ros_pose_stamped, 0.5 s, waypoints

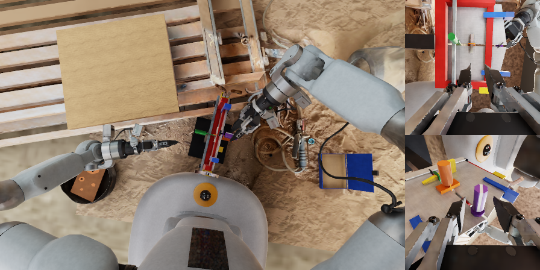R 336 -52 447, -63 49 -61, -70 -2 71, 41. L 289 139 375, 26 -96 -6, 1 -6 100, 19. Camera 258 37 1233, 8 1 -100, 13 -99 0
right_pose: {position: {x: 0.3360, y: -0.0518, z: 0.4469}, orientation: {x: 0.568, y: -0.694, z: -0.432, w: 0.098}}
right_gripper: {position: 0.0415}
left_pose: {position: {x: 0.2890, y: 0.1394, z: 0.3751}, orientation: {x: 0.721, y: 0.093, z: 0.090, w: 0.681}}
left_gripper: {position: 0.0195}

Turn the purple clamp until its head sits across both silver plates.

right_pose: {position: {x: 0.3344, y: -0.0523, z: 0.4484}, orientation: {x: 0.622, y: -0.714, z: -0.321, w: -0.014}}
right_gripper: {position: 0.0420}
left_pose: {position: {x: 0.2893, y: 0.1391, z: 0.3754}, orientation: {x: 0.721, y: 0.092, z: 0.091, w: 0.681}}
left_gripper: {position: 0.0204}
